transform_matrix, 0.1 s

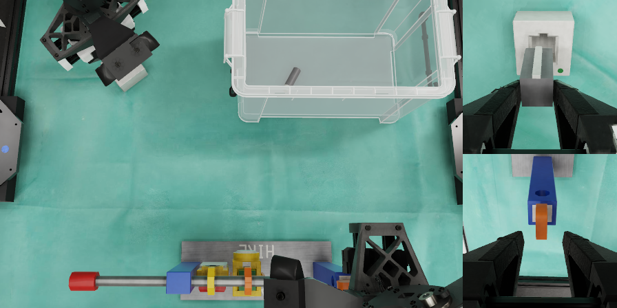R -202 -144 210, 0 -1 -100, 100 1 0, 29. L 158 204 93, 2 0 -100, -65 76 -1, 23. Camera -132 2 687, 19 1 -98, 1 -100 -1
right matrix: -0.007 1.000 -0.003 -0.202 1.000 0.007 -0.010 -0.144 -0.010 -0.003 -1.000 0.210; gripper: 0.029
left matrix: -0.760 -0.650 0.017 0.158 -0.650 0.760 -0.004 0.204 -0.010 -0.014 -1.000 0.093; gripper: 0.023

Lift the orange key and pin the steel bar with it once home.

right matrix: -0.008 1.000 -0.006 -0.204 1.000 0.008 -0.012 -0.149 -0.012 -0.006 -1.000 0.186; gripper: 0.028
left matrix: -0.764 -0.644 0.030 0.153 -0.645 0.764 -0.003 0.207 -0.021 -0.022 -1.000 0.085; gripper: 0.012
